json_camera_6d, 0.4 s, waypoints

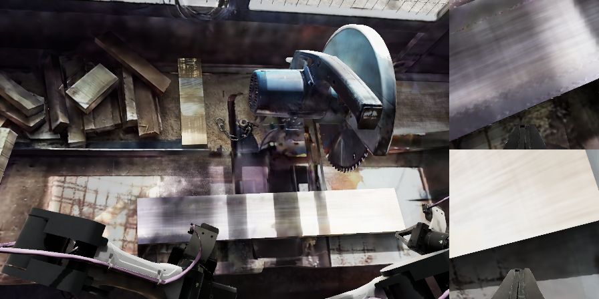R 465 227 949, -41 3 91, 83 44 35, 0. L -68 234 866, 7 -24 97, 93 36 2, 0. Camera 968, 13 -38 -91
{"right": {"position": [0.465, 0.227, 0.949], "rotation": [0.392, -0.898, 0.199, 0.826, 0.439, 0.354], "gripper": 0.000}, "left": {"position": [-0.068, 0.234, 0.866], "rotation": [0.350, -0.903, -0.249, 0.934, 0.356, 0.020], "gripper": 0.000}}

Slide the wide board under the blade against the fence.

{"right": {"position": [0.456, 0.226, 0.945], "rotation": [0.401, -0.893, 0.206, 0.798, 0.451, 0.401], "gripper": 0.000}, "left": {"position": [-0.061, 0.234, 0.862], "rotation": [0.314, -0.912, -0.265, 0.946, 0.324, 0.006], "gripper": 0.000}}
